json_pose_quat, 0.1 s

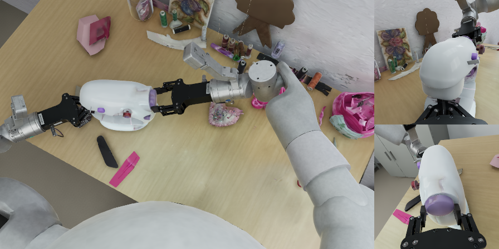R 343 214 138, -46 82 -33, 88 39 -26, 47. L 268 379 92, 77 -64 -2, -64 -77 0, 0. Camera 125 26 905, 24 12 -96, 46 -89 0
{"right": {"position": [0.343, 0.214, 0.138], "rotation": [0.535, -0.506, -0.640, -0.220], "gripper": 0.047}, "left": {"position": [0.268, 0.379, 0.092], "rotation": [0.240, 0.671, -0.242, 0.658], "gripper": 0.000}}

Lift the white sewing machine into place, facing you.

{"right": {"position": [0.343, 0.215, 0.138], "gripper": 0.030}, "left": {"position": [0.269, 0.381, 0.094], "rotation": [0.238, 0.671, -0.243, 0.658]}}
